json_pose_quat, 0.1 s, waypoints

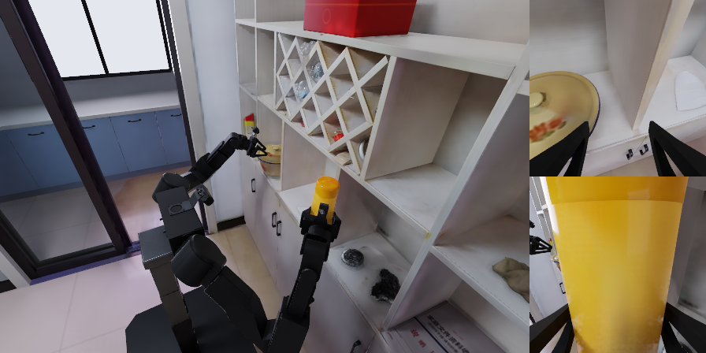R 526 -278 -139, 71 70 -1, 70 -71 -5, 74. L 609 287 -205, 84 -35 -42, -38 -93 2, 59. Base. Camera 61 -751 440, 39 73 -56, 88 -47 0
{"right": {"position": [0.526, -0.278, -0.139], "rotation": [0.281, -0.664, -0.255, -0.644], "gripper": 0.074}, "left": {"position": [0.609, 0.287, -0.205], "rotation": [0.112, 0.827, -0.157, 0.528], "gripper": 0.059}, "base": [0.000, 0.000, 0.000]}

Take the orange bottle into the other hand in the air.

{"right": {"position": [0.520, -0.331, -0.039], "rotation": [0.186, -0.685, -0.178, -0.681], "gripper": 0.054}, "left": {"position": [0.664, 0.348, -0.195], "rotation": [0.051, 0.871, -0.099, 0.479], "gripper": 0.060}, "base": [0.000, 0.000, 0.001]}
